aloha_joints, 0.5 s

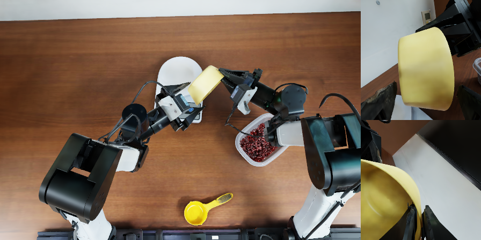R joints 6 114 42 84 -52 -41, 417 -67 205, 51 85 12, 50 -41 77, 4. L joints -21 107 32 71 35 15, 370 6 164, 57 -82 -6, -82 -55 -18, 74. Camera 41 31 905, 34 2 -94, -1 -100 -2
[-0.370, 1.873, 0.565, 1.237, 0.618, 0.261, 0.79, 0.109, 1.997, 0.727, 1.459, -0.907, -0.724, 0.04]

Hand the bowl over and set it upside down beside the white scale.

[-0.370, 1.864, 0.565, 1.227, 0.609, 0.269, 0.45, 0.109, 1.997, 0.727, 1.457, -0.908, -0.724, 0.00]
